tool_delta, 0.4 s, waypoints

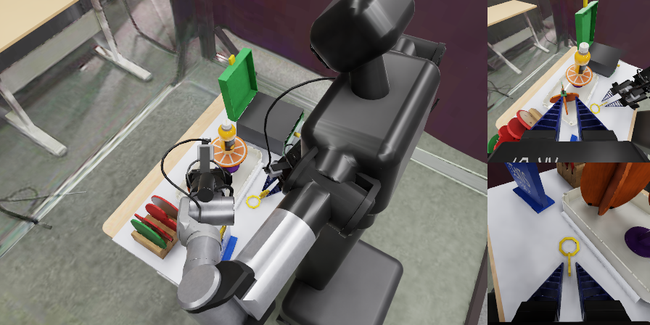R 80 1151 632, -63 71 -33, -47 0 88, 25. L -95 923 585, -4 58 82, 100 1 5, 27. Camera 1182, 0 84 55, 100 0 0

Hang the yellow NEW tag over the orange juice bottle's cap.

R500500503500500500475 L500500500500500500501
